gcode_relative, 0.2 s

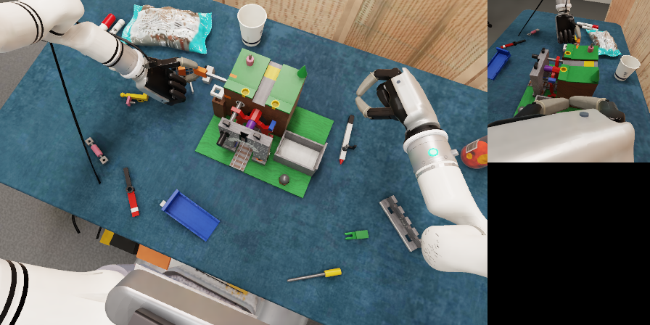R 483 -123 236, -6 85 -52, 99 13 10, 0, tips -4 84 121, -1 110 126, -9 86 77, -27 86 72, -46 90 69. L 490 225 106, 62 -79 0, 0 0 -100, 21, tips -2 73 133, 0 119 140, 10 86 85, 28 87 81, 46 93 78. Camera 132 -46 767, 28 11 -95, 39 -92 0

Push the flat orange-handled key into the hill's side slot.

T1 G91 G1 X10.1 Y36.0 Z-26.6 A8.1 B7.3 C-3.4 S0.0
T2 G91 G1 X0.0 Y0.0 Z0.0 A0.0 B0.0 C0.0 S0.0
